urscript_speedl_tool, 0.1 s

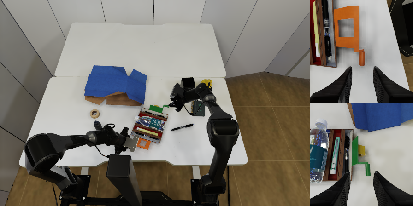R 118 870 568, -59 78 21, 31 -2 95, 33. L -117 933 346, 23 95 19, -28 25 -93, 31. Camera 997, 2 84 54, 100 -3 0

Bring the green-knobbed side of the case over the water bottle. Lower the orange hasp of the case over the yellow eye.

speedl(in_tool([-0.027, 0.022, 0.021, 0.00, 0.00, 0.00]), a=5) # right
rq_move(174) # right
speedl(in_tool([-0.002, -0.017, -0.001, 0.04, 0.04, -0.13]), a=5) # left
rq_move(174) # left
